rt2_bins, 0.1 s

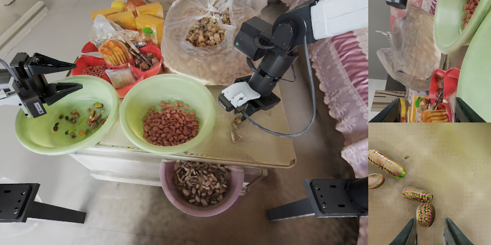R 214 -188 28, -15 22 -96, 86 51 -2, 25. L 245 228 138, 31 -93 -17, -29 8 -95, 48. Camera -68 -20 437, 53 -2 -85, -2 -100 1

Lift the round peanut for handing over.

0 128 128 126 128 128 128 189 125 130 134 125 118 123 129
